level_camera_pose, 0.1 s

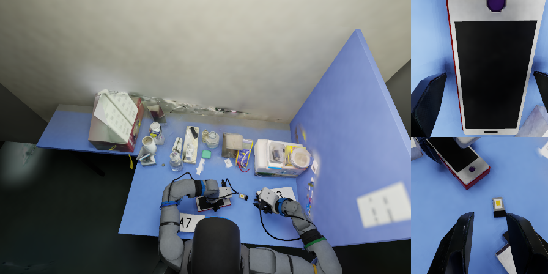R 230 888 200, -60 71 36, 50 -1 86, 29. L 51 998 227, 9 100 3, 21 1 -98, 81. Camera 1026, 1 87 50, 100 -2 0
R558722300440571536550499586029 L513750307509600503521501402081

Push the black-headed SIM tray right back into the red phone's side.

R558722300440571536550499586030 L513752306509600502521500402082
